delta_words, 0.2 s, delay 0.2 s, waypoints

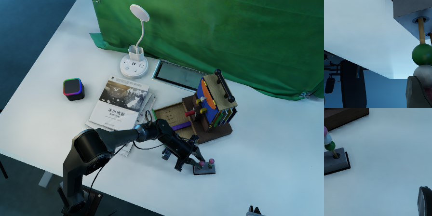R 292 858 34, 21 60 77, 97 0 -26, 12. L 140 927 204, 71 58 -41, 50 -1 87, 20. Camera 1020, 0 91 42, 100 0 0

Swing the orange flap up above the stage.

R right 0 tipaway 0 close 1 L left 8 up 5 away 4 tipaway 1 open 8
